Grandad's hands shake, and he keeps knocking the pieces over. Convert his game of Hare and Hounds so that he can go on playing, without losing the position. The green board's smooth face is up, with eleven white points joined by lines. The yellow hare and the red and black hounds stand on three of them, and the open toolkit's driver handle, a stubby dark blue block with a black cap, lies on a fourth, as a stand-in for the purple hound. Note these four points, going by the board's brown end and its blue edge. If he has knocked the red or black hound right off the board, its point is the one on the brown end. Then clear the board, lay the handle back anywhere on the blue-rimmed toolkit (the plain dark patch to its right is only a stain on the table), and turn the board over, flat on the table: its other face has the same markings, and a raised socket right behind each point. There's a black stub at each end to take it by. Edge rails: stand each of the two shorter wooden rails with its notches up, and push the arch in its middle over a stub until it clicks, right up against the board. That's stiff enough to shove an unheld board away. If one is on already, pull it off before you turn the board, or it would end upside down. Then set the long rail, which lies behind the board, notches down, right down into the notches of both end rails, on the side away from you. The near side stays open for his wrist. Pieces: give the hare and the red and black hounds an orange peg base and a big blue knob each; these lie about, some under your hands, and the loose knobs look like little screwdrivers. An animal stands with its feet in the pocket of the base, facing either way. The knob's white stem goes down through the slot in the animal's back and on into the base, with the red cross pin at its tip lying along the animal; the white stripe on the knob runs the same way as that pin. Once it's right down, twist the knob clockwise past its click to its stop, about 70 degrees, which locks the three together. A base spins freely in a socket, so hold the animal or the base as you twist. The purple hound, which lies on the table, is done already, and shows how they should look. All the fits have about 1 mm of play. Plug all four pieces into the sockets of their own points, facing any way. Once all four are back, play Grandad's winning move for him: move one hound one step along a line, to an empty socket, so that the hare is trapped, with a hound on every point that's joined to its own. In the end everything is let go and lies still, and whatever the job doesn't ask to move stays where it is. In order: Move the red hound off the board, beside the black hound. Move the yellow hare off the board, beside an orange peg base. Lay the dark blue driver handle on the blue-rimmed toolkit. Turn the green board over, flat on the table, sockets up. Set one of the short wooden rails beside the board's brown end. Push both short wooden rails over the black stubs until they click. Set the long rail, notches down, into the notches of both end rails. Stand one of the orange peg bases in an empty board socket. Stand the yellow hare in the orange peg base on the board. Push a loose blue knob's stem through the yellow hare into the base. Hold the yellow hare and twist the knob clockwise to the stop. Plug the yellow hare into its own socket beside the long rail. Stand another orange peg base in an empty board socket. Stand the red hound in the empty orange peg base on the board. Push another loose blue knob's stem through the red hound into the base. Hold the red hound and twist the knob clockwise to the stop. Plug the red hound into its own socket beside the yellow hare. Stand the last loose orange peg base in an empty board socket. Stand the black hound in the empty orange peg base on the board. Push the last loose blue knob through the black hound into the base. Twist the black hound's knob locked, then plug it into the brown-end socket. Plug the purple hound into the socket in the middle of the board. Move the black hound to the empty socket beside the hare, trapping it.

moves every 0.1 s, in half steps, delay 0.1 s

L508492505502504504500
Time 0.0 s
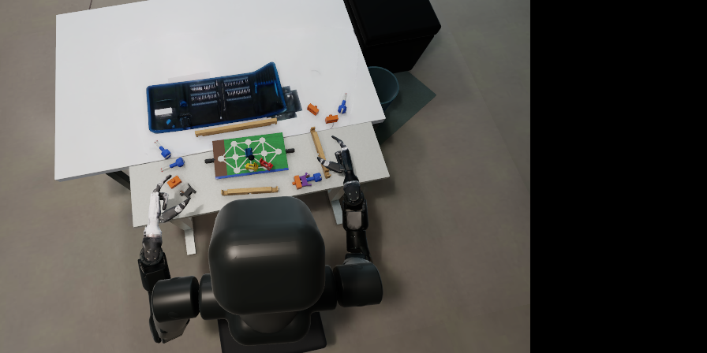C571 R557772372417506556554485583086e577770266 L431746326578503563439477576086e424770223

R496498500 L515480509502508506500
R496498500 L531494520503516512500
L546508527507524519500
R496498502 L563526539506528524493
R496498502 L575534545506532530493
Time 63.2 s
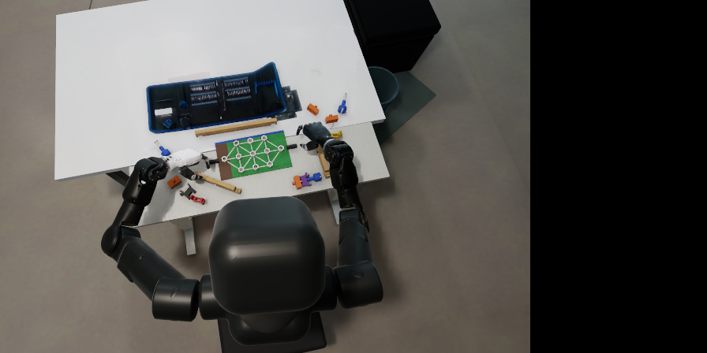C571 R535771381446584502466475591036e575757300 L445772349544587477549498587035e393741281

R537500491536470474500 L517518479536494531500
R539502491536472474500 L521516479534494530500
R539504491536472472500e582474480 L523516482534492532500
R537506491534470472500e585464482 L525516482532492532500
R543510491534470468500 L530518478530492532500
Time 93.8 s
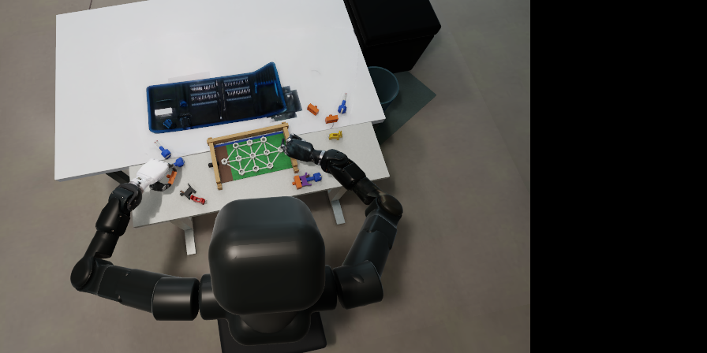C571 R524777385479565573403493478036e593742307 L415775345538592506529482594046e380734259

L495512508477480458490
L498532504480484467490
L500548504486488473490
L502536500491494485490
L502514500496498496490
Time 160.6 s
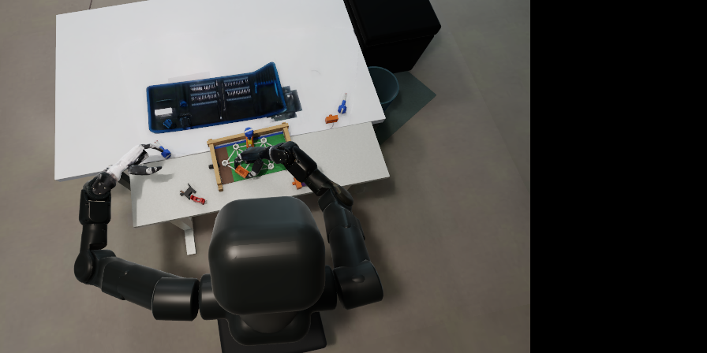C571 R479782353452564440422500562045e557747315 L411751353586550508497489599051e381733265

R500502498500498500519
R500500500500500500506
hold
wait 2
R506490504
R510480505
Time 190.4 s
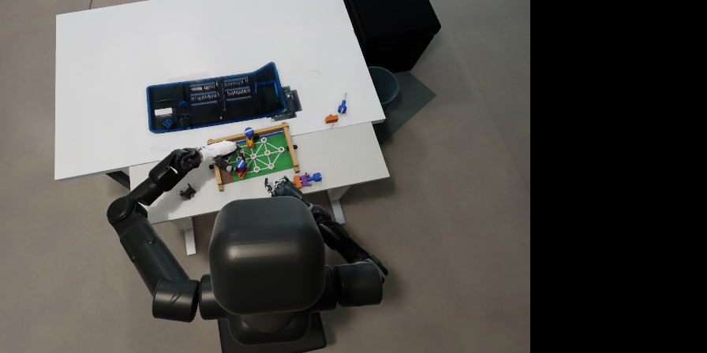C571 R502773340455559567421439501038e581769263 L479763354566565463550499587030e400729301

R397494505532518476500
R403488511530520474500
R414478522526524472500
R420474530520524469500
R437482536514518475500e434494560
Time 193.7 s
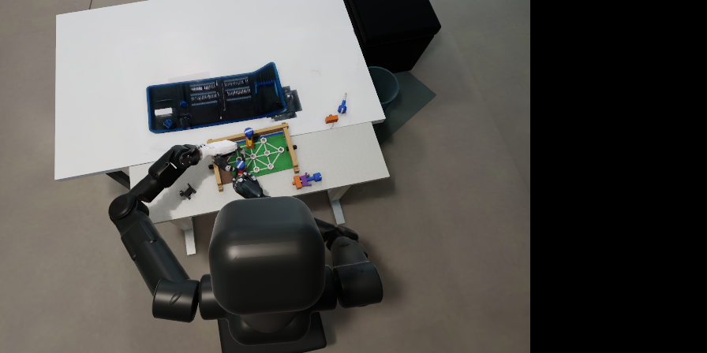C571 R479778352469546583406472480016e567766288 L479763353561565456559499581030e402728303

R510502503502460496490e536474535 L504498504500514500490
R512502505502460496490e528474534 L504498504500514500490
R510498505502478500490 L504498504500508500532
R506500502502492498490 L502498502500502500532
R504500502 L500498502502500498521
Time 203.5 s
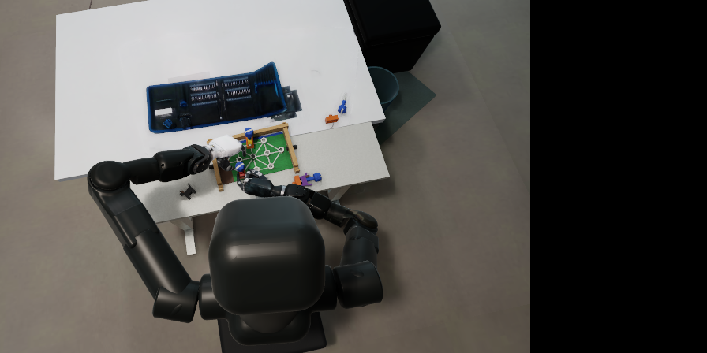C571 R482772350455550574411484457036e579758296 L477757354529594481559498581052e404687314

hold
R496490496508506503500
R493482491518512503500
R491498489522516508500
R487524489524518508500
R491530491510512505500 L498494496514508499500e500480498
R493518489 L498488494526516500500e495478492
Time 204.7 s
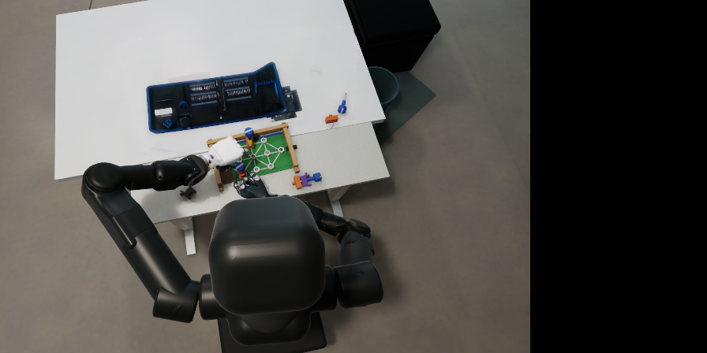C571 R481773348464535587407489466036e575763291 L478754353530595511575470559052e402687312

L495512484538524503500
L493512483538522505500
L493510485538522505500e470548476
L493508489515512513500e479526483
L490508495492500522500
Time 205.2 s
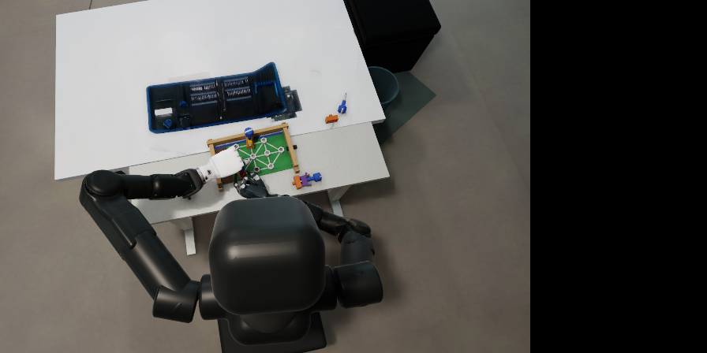C571 R481772349464535587407489466036e575762292 L478755350531588536586458529052e398692309

Re503494510 L500490504477494518500
Re503494510 L505480510465486514500
L509478515463484511500e517478513
L509482517461486511500e519486515
L509496513463486507500
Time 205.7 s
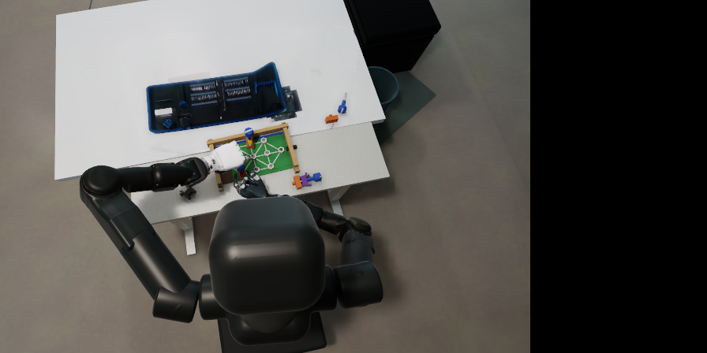C571 R481772349464535586407489466036e575762293 L477755351514599507586484549052e401687311

L507510513470488506500
L507506509484494503500
L504502504
hold
hold
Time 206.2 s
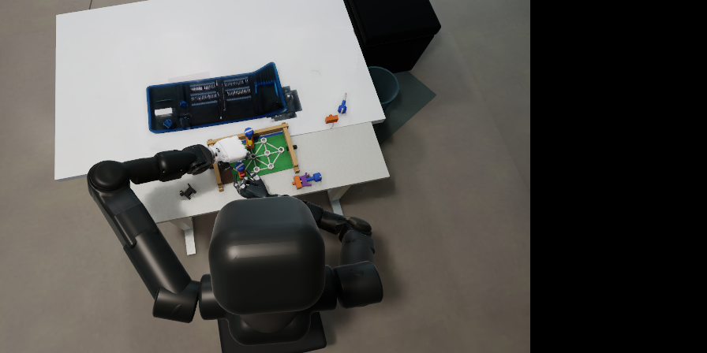C571 R481772349464535587407489466036e575761293 L477756353511599494583494556052e405687314

hold
R497514510500494500500 L500520498498494502500
R496530522500486500500 L502540496496488502500
R496526522502490498500 L502542494496492500500
R497516518 L503532492
R490504503500498500487 L500516498500500500486
R488500495500498500487e487510487 L502506502500500502486
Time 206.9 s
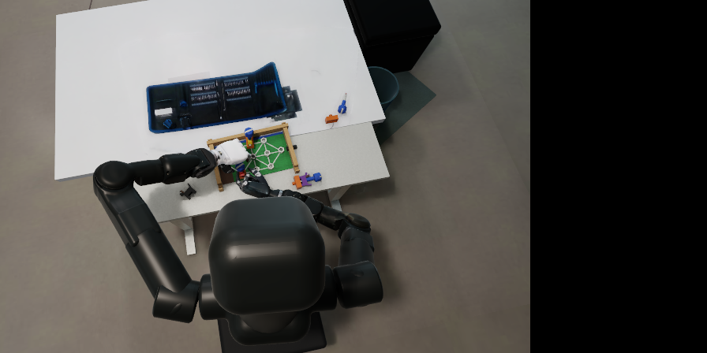C571 R481778353461535585408490462035e574761295 L478762352511599493580495559051e406691315

R490496493500498500468e489512485 L502502504500500502460
R492500493500500502473 L504502502500500500460
R494504494498500502489 L500502500500500500474
R494504494498500500489 L500502500500500500475
R496502494500498500489 L500502500500500500475
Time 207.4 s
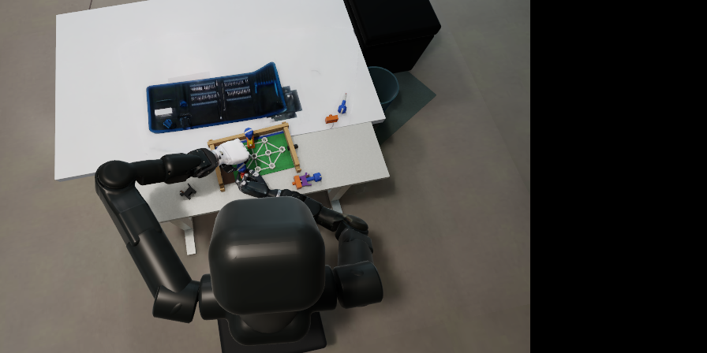C571 R480777353460534585408490461015e572762294 L479762353511599493580495559030e406691315

R494502494
R496502496
R496500498
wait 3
R500500498500488500490 L500502502500512500490
R502500500500478500490 L500504502500524500490
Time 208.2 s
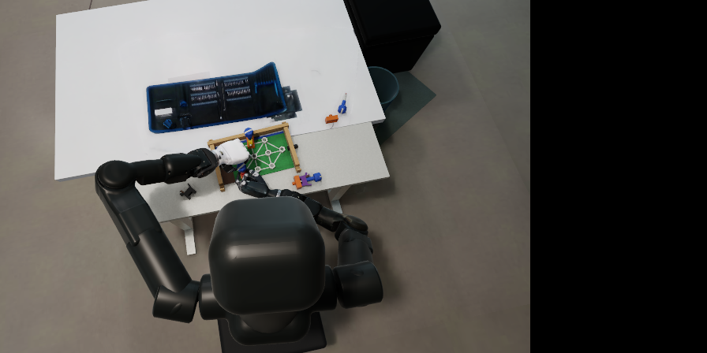C571 R480777353459534585409489460015e572761294 L479762353511599493581495558030e406691315

R504504500500472498490 L498504504502526500490
R504502500500472498490 L498504502502526500490
R502500500500482498490e501492512 L496502500500516502490
R504500504502494498490e500500500 L496502500500504502476
R504502504 L498502498500500500477
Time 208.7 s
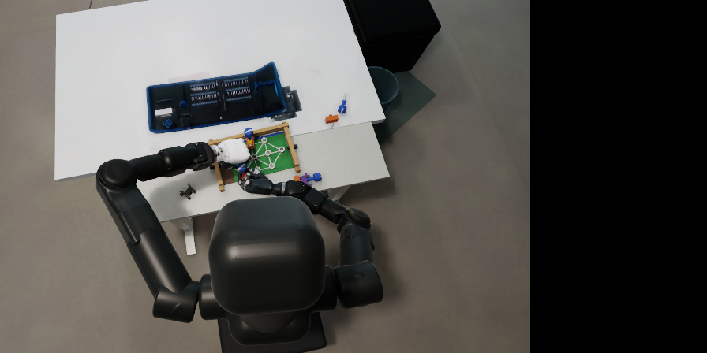C571 R480777353443534575418489443015e573758299 L479763353510599492590495543028e407691316

L498502498500500500477
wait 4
R502500502500502500530 L498502500500500500534
R502500502500502500530 L500502500500500500534
R502500500500500500518 L500502498500500500523
R500498500500500500506 L502496500500500500506
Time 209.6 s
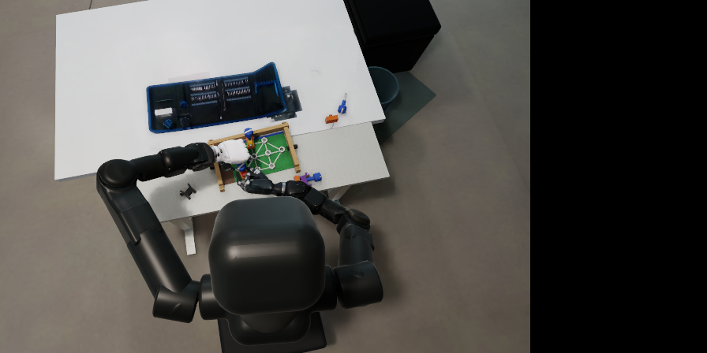C571 R480777353443534575418489443034e573759299 L478763353509599491590495543050e407691316

L502496502
L504496502
hold
R504494496 L498490498
R508488495 L494482496
R513476485 L494466498
R516468477498500498500 L494450504
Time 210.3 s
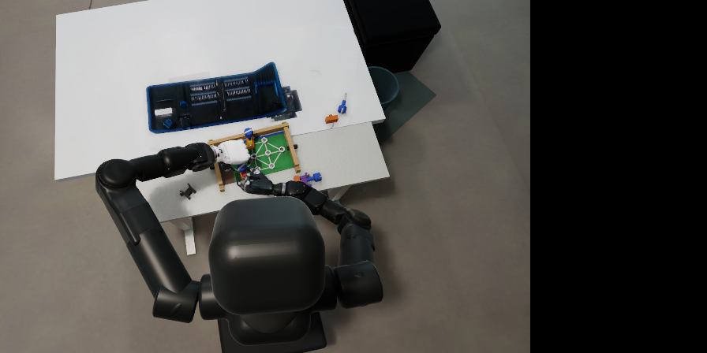C571 R480775352443533575418489443035e574758298 L478762352509599491590496542050e407690316

R511478483 L500462506
R506494494e507504490 L502480504
R504504500e499506492 L500496500
hold
hold
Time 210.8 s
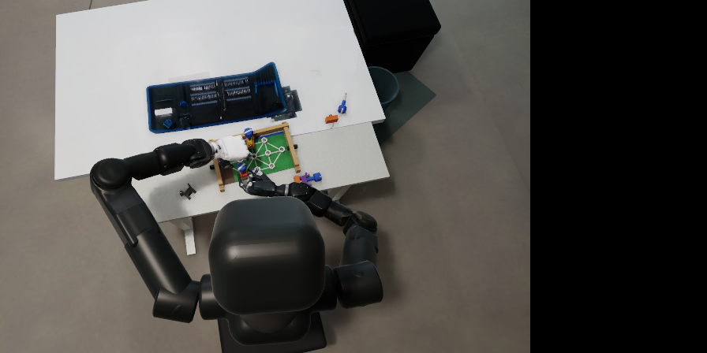C571 R483772350444535575418489444035e578758297 L478756353509599492590495542050e406686315

hold
hold
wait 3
L488488499502498500500
L478478500506494500500
L452486499514484503500
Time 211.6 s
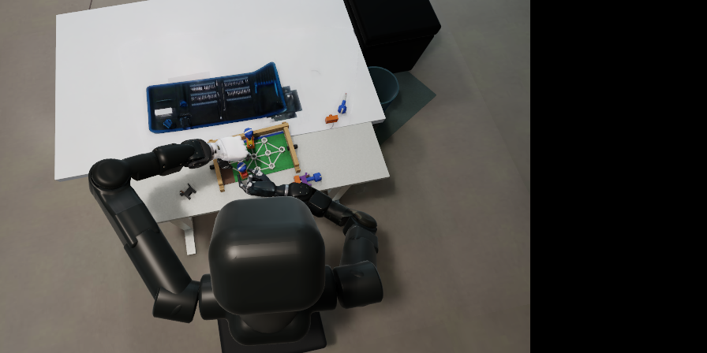C571 R482772349444535575418489444035e578758297 L477755352509599492590495543050e404686313

L430498497520476503500
L399508489524468506500
L373516485528460508500
L361512484524456508500e414530408
L357510484520456507500e415554396
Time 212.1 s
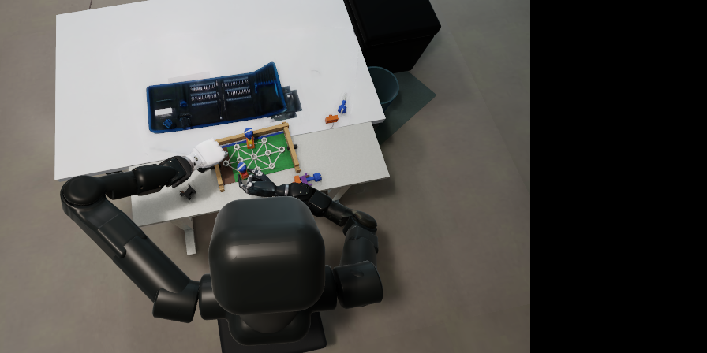C571 R482772349444535575418489444035e578758297 L452755352502599517575488565050e389686299

L352504490513454511500
L350502490505456512500
L368490497497464514500
L379476504493472518500
L415478514493482516500e490494475
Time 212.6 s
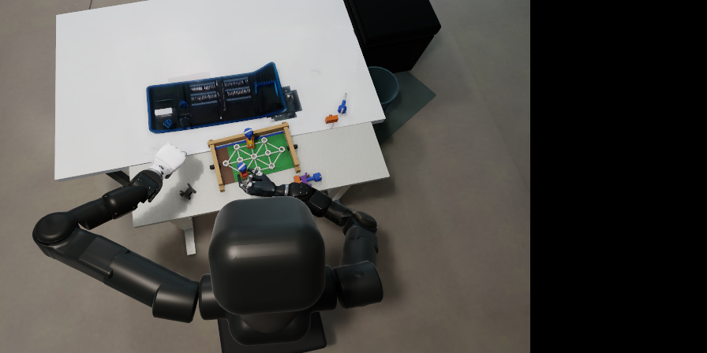C571 R482772349444535575418489444035e578758297 L422754351485597519554492584050e377691281

L440486520495488512500e495508490
L473500510498494506500
L492504503
hold
L504500502
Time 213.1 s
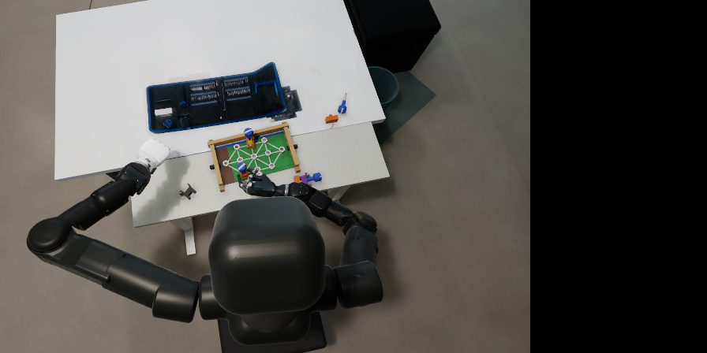C571 R482772349444535575418489444035e578758297 L410752353477596514547499588050e376690278

L504500502
L502498504
L502500502
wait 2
R505486492496502500500
R509472485494502502500
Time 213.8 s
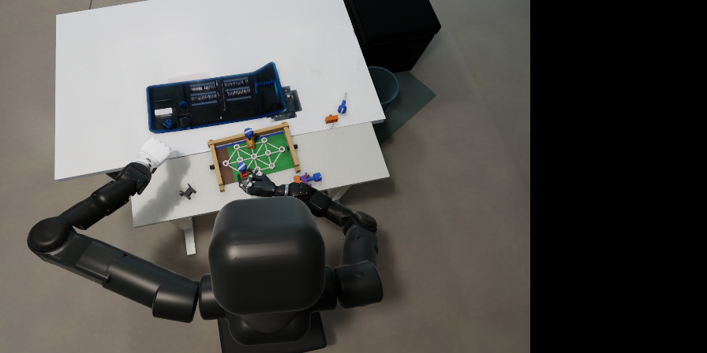C571 R482771348444536574418489443035e579758296 L411752353476596514547499588050e376690278

R513462485476508504500
R517464493458514503500
R512466495453514507500
R508470499453514507500
R506478502452514505505
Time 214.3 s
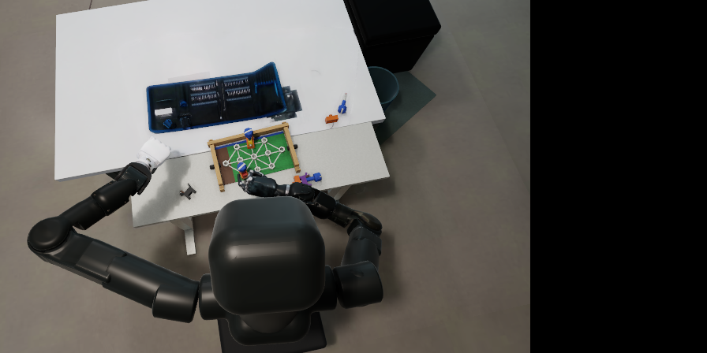C571 R484764346448555565415470457035e582757296 L411752353476596514547499588050e376690278

R504476504453512507505e506478530
R501476508455514507508e507470539
R503476514458514503507
R505476514456514505508
R503476512453514507507
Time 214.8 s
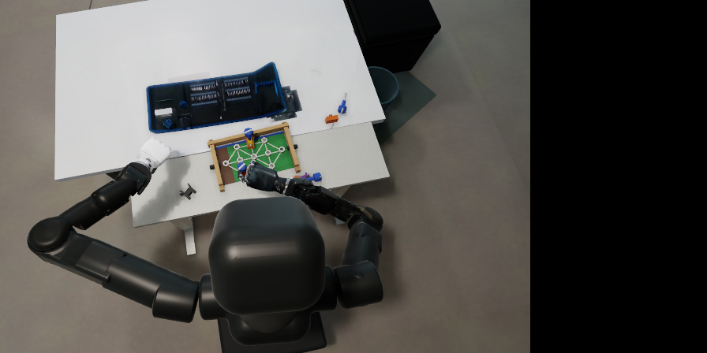C571 R485761347451577541413452487041e582754300 L411752353476596514547499588050e376690278

R499480510454514505509e494474536
R497482514454514505508e493472538
R501480516456514505509
R503482516454516505507
R501486516452516505506
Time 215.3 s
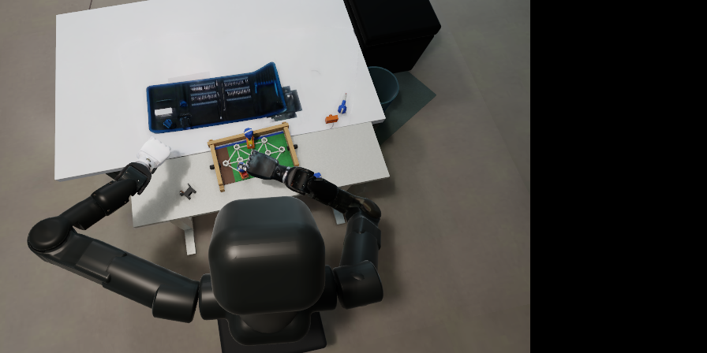C571 R486757349450586506417450524051e579751307 L411752353476596514547499588050e376690278

R497484514453514507505
R499484516453516507500
R499488514452516505500
R497490512450514505500
R497488512449514507500
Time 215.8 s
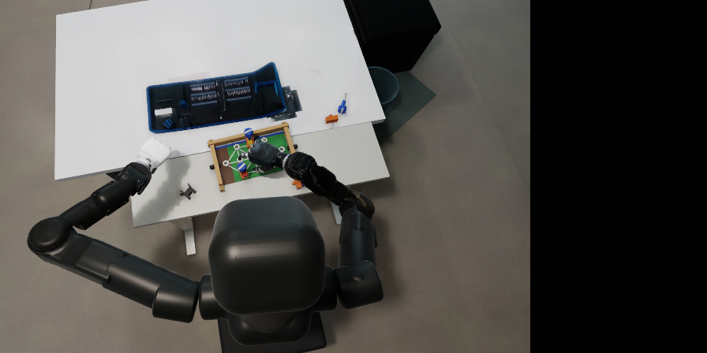C571 R486755351444579475424464554053e573749311 L411752353476596514547499588050e376690278

R497490514451516507500
R495492512452516505500
R493496508450514505500
R491498507449514507500
R488514501458512505500
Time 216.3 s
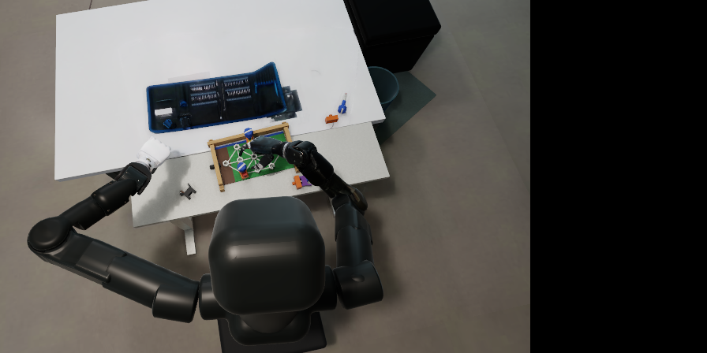C571 R486755354435559452434489575053e567748314 L411752353476596514547499588050e376690278

R482530493466508504500
R487522489478504502500
R495510492490500501500
R500502496
hold
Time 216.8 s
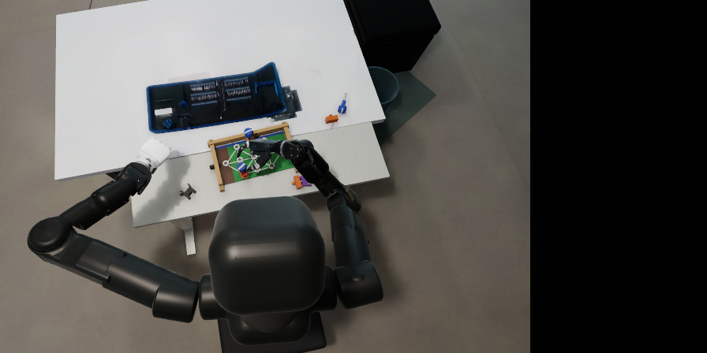C571 R484758354432551447438498578053e564748314 L411752353476596514547499588050e376690278

R500502496
R500502496
hold
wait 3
R493516491504500500500
R485532485506498500500
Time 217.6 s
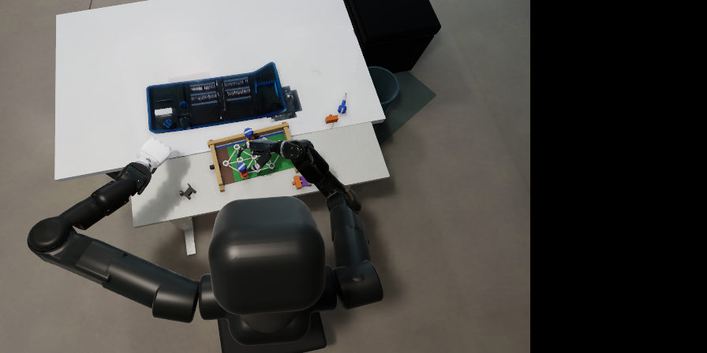C571 R484759353432550446437499578053e564749313 L411752353476596514547499588050e376690278

R487534485
R491524489
R494510502502500500486
R496502506502500500486
R495498508502502498491
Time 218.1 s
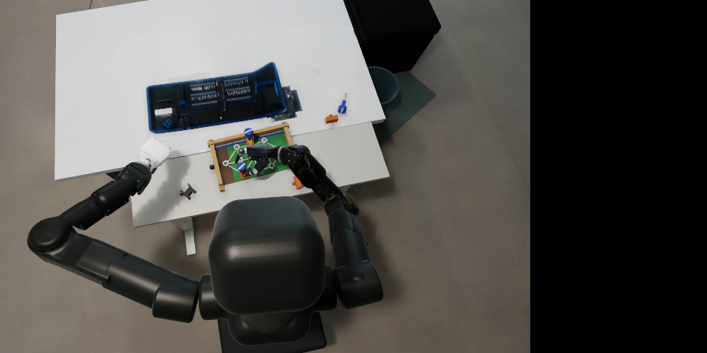C571 R482764350433551446436498577045e563752311 L411752353476596514547499588050e376690278

R495496508
R498498506502502500460
R498498506502502500461
R500498506502502500474
R500498506502502500474
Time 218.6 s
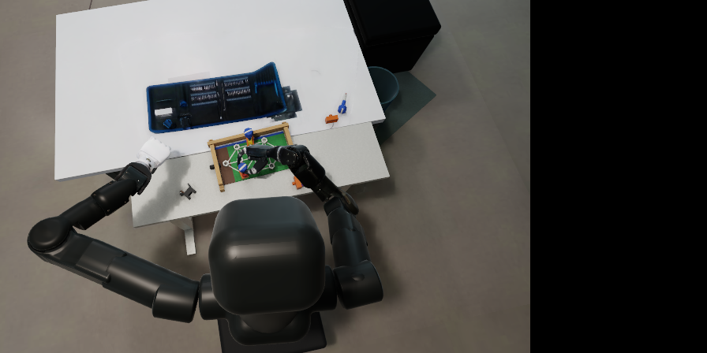C571 R481764351433551446436497577030e562751311 L411752353476596514547499588050e376690278

R500500504500500500474
R499500510
R497498516
R499500514
R499500508
hold
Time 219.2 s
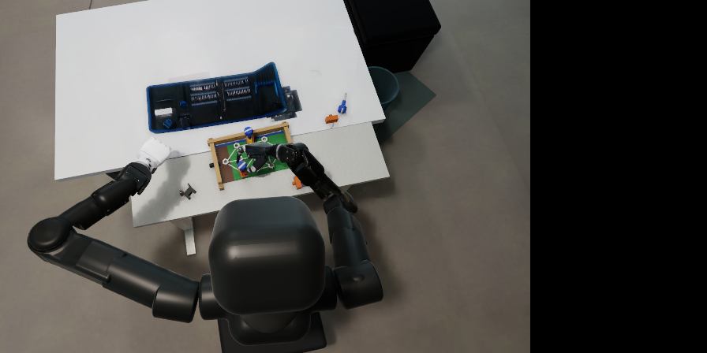C571 R480764352433551445436498576031e561750312 L411752353476596514547499588051e376690278

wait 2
R502490502
R504478500
R502470500
R502464500
R506462504502502500490
R510462507504504498490
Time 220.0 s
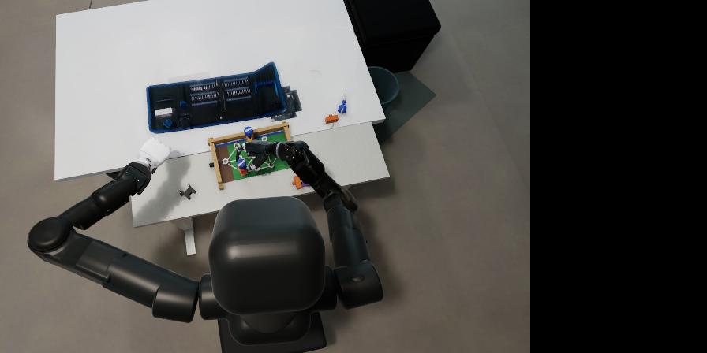C571 R480759353433551447437498577031e562749314 L411752353476596514547499588051e376690278

R523466520508510495490
R538472533513516491490
R556478554515524491490
R564482567515528491490
R561488580506524498490
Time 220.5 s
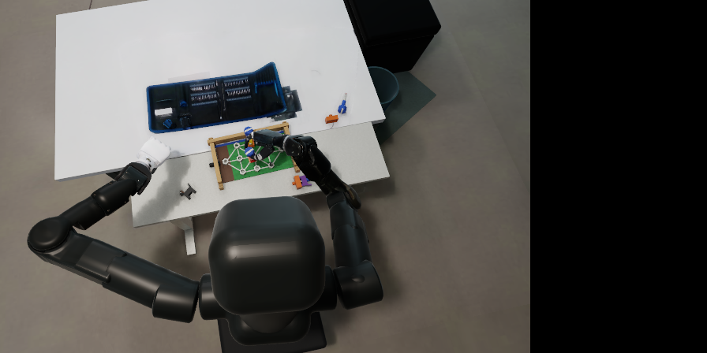C571 R491752365429562467451492587031e563745316 L411752353476596514547499588051e376690278

R556492588498518504490
R544496591487506509490
R530488590481496515490
R513500569483494515490
R503512550487494511490
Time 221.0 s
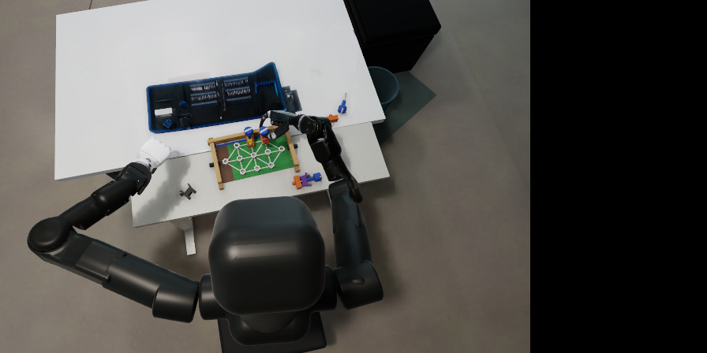C571 R501754385424552463455499589031e563739321 L411752353476596514547499588051e376690278

R496510522493496508490
R493496508
R492488499
R494490498
R496494498
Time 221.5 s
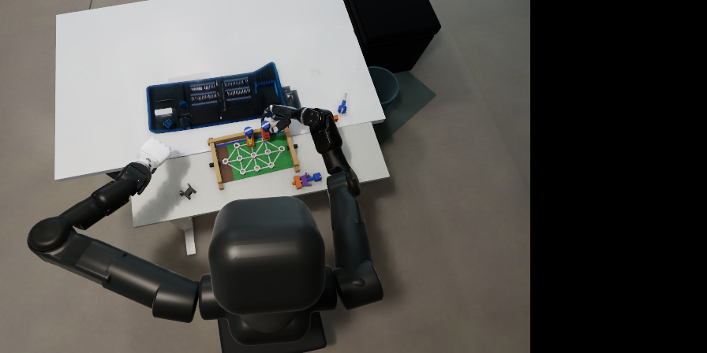C571 R501756388423550460454500589031e561735325 L411752353476596514547499588051e376690278

R496494498
R498496498
hold
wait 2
R496502494492500497490
R493504489484500495490
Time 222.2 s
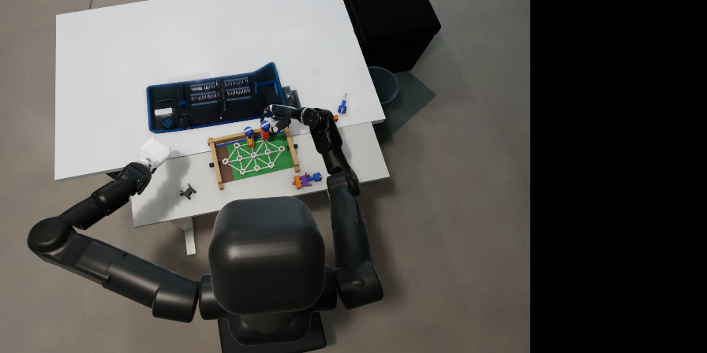C571 R501756388422549460454501589031e561734325 L411752353476596514547499588051e376690278

R494514494488500495490
R498522500
R502520500
R502512500
R502506500
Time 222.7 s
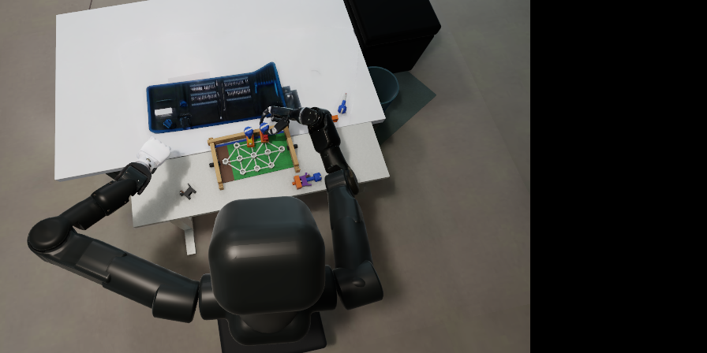C571 R500758387423548457454506589031e560734326 L411752353476596514547499588051e376690278

R502506500
R502506500
R500504500
hold
R500500502498500498490
R502500502496498498490
R502508500
R500512498500500498490
R498512500
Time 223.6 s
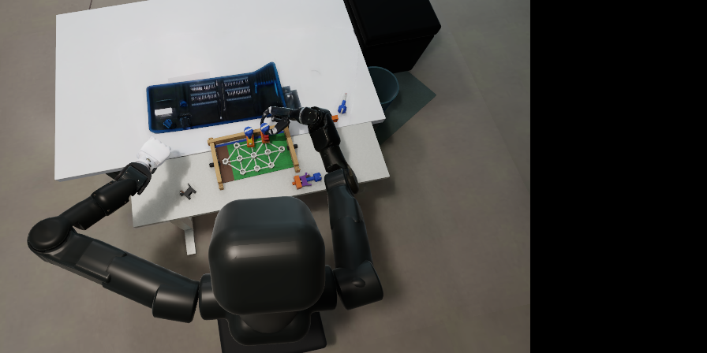C571 R500759387424548456454508588031e559733326 L411752353476596514547499588051e376690278

R498508504
R500514502
R500520498e510502499
R500514496e510502499
R506508498
